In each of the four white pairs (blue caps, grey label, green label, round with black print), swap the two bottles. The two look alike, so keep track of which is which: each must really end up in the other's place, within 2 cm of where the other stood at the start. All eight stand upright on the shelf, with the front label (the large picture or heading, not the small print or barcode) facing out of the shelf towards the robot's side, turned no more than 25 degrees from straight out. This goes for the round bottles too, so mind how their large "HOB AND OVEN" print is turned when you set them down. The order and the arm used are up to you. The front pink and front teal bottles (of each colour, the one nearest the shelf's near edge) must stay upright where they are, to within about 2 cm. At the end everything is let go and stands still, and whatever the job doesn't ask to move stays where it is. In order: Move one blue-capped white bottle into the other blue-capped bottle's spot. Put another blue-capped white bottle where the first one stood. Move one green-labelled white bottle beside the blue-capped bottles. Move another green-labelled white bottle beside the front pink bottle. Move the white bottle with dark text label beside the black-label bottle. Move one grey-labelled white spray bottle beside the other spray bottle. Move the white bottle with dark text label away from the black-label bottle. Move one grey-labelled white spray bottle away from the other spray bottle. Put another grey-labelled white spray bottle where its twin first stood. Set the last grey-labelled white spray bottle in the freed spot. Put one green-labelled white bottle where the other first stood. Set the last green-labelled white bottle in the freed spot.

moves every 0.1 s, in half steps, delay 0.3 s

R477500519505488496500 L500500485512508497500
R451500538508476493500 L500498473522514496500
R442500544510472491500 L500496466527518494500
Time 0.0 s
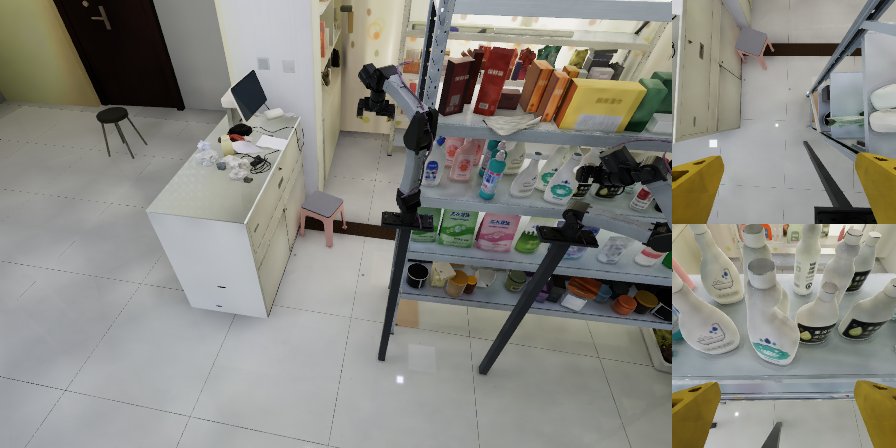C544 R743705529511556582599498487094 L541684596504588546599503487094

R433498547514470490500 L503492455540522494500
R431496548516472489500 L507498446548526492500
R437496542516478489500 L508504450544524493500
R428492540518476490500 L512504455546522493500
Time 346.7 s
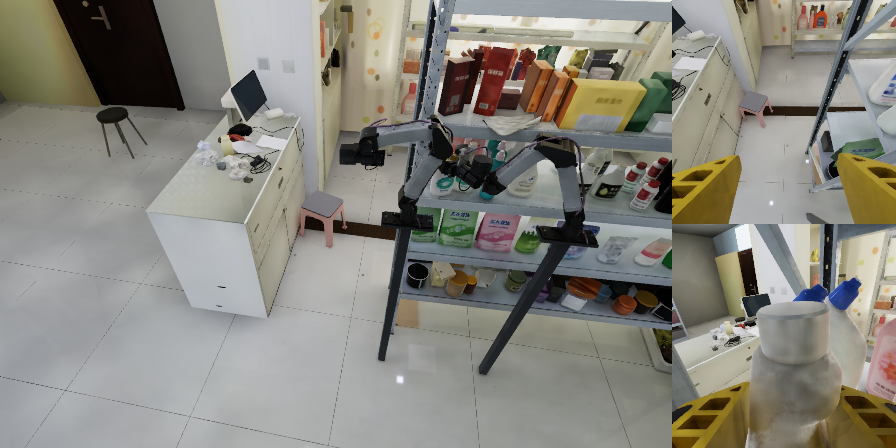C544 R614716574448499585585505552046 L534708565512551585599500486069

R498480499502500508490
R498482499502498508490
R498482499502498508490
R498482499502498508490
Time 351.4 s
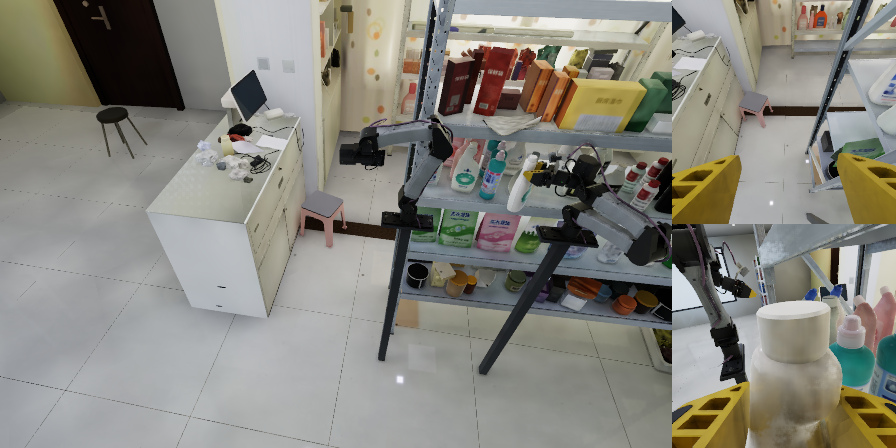C544 R682705537408501540540510591046 L534708565512551585599500486069

R514524506486502494490
R511524509486504494490
R511524507486504496490
R511522507486504496490
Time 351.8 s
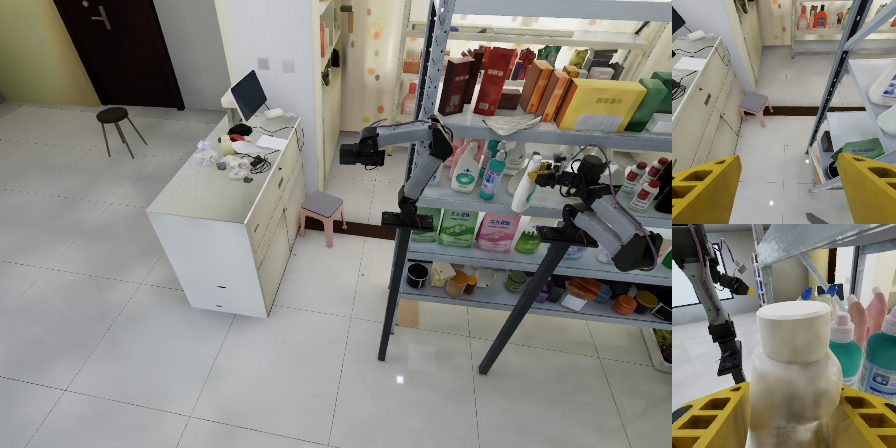C544 R686705538409502542542508590046 L534708565512551585599500486069

R512524511484506496490
R507526510482504497490
R502528508480500497490
R500528506480498497490
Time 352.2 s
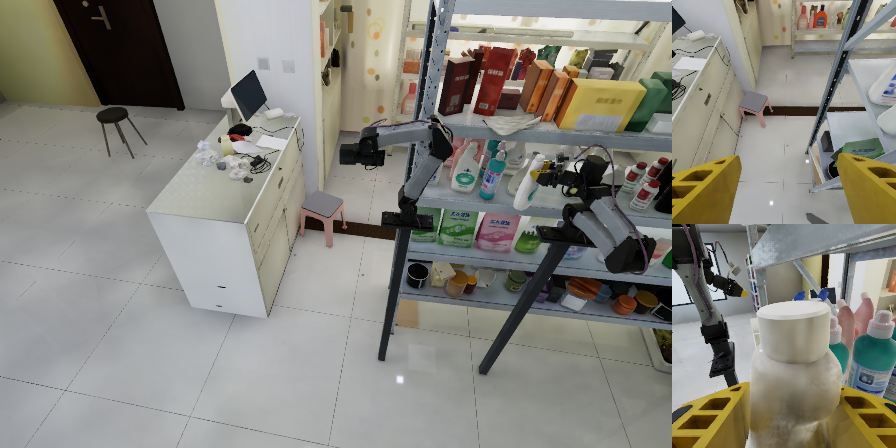C544 R688704538411500546546505589046 L534708565512551585599500486069

R498530507480500497490
R498530509480500497490
R498530509480500497490
R500528508480500497490
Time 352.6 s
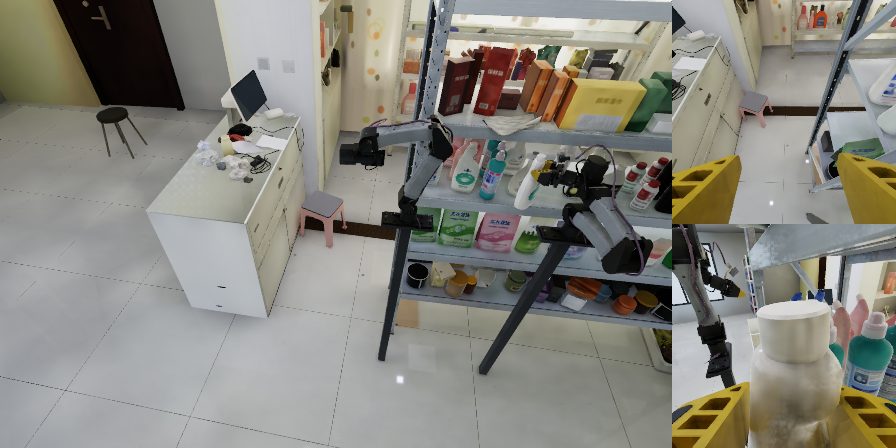C544 R688704538411500546546504589046 L534708565512551585599500486069

R500524506483500499490
R499514502491500498490
R500504500
hold
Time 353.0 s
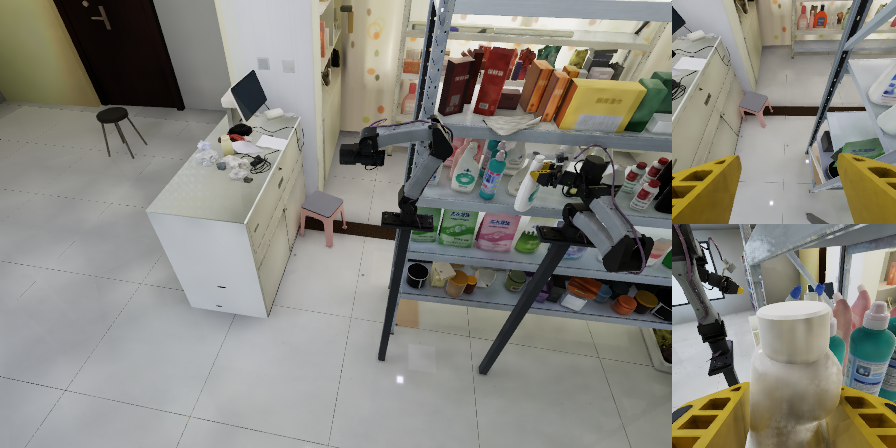C544 R688707539411504546546510588046 L534708565512551585599500486069

hold
hold
R513504494498500499490
R528510490496502499490
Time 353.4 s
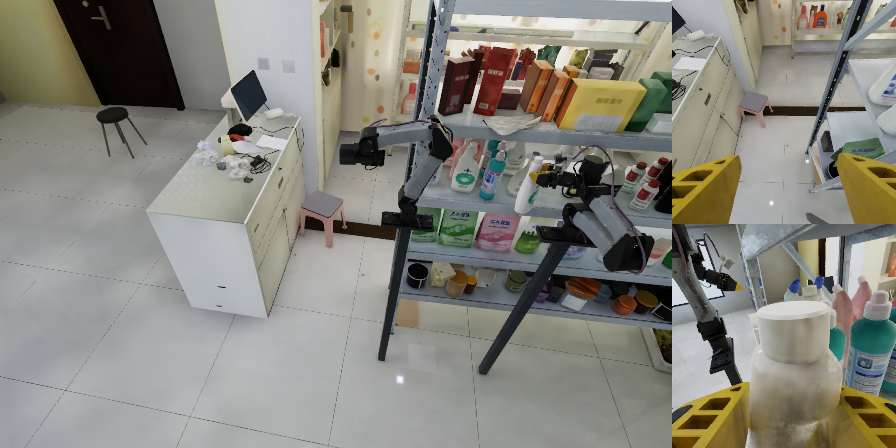C544 R688708539411505546546511588046 L534708565512551585599500486069

R545510497498510499490
R549506498500514500490
R546508501501514502490
R545510503502514506490
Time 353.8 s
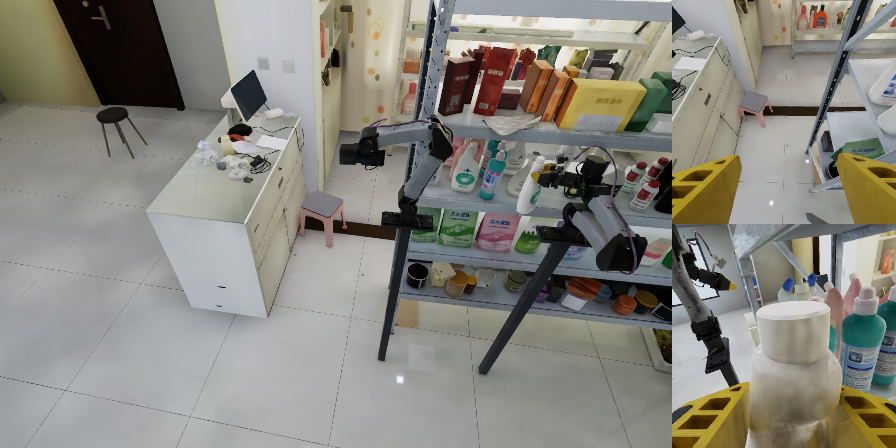C544 R694709541416507553554512583046 L534708565512551585599500486069

R549520510502514506490
R554528520504516505490
R555530523503516503490
R548528521505514503490
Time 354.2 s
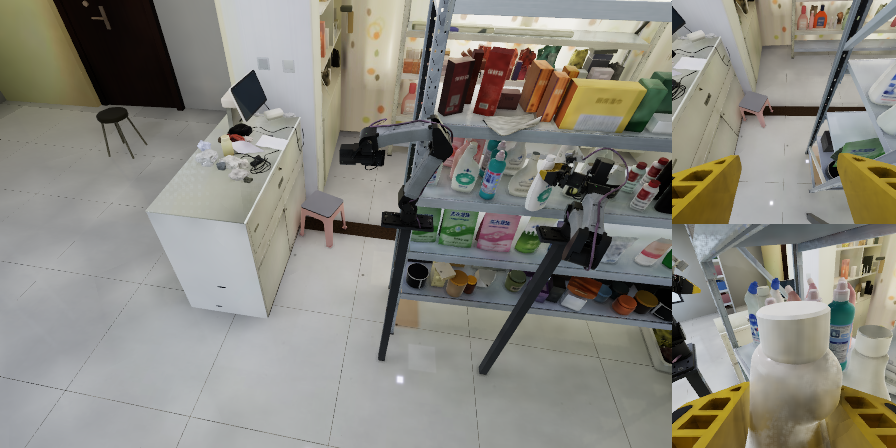C544 R705708545427506568568508572046 L534708565512551585599500486069

R544524520504510501490
R540522523502510501490
R538520522499508504490
R536522523499510504490
